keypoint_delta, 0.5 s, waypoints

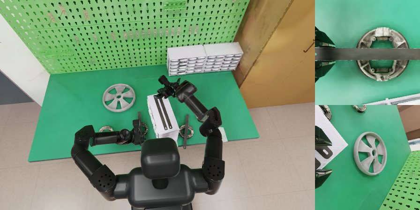R -23 1126 780, -68 68 29, 46 8 88, 45. L -153 1332 484, 6 98 18, 99 -7 10, 23. Camera 1371, -2 85 52, 100 2 0

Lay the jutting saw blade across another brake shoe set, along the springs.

R501511498498499496502500504 L502511498522499502477501498
